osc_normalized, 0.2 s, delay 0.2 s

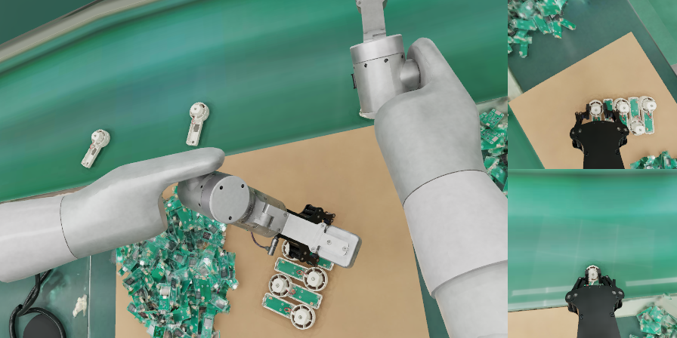R 646 -133 37, 48 9 -87, 19 -98 0, 21. L 347 -58 33, -11 -40 -91, -96 27 0, 33. Camera 296 -193 707, 23 37 -90, 12 -93 -36

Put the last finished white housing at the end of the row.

[0.000, -0.001, 0.048, 0.000, 0.000, 0.000, 1.00, -0.002, 0.005, 0.049, -0.001, 0.001, 0.005, 0.04]
